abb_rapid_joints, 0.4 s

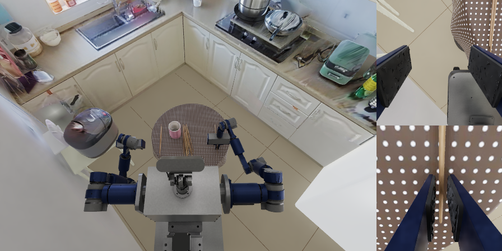R joints -63 86 69 -80 13 104 21, 431 -216 17, 0 0 -100, 0 -100 0, 11. L joints -99 -97 119 -134 12 131 -21, 373 332 151, 26 0 -97, 1 -100 0, 60. Camera -181 -37 1381, 50 2 -86, 0 -100 -2
T_ROB_R: MoveAbsJ [-63.0,86.2,69.1,-80.1,12.8,104.4,20.6], vmax, fine, tool0;
T_ROB_R: g_MoveTo 10.8;
T_ROB_L: MoveAbsJ [-98.8,-96.6,118.9,-133.9,11.9,131.1,-21.1], vmax, fine, tool0;
T_ROB_L: g_MoveTo 59.7;

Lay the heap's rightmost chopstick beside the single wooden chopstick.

T_ROB_R: MoveAbsJ [-62.8,86.1,69.2,-80.8,12.9,105.3,20.7], vmax, fine, tool0;
T_ROB_R: g_MoveTo 17.6;
T_ROB_L: MoveAbsJ [-98.4,-96.7,119.1,-134.0,11.9,130.7,-21.1], vmax, fine, tool0;
T_ROB_L: g_MoveTo 60.1;
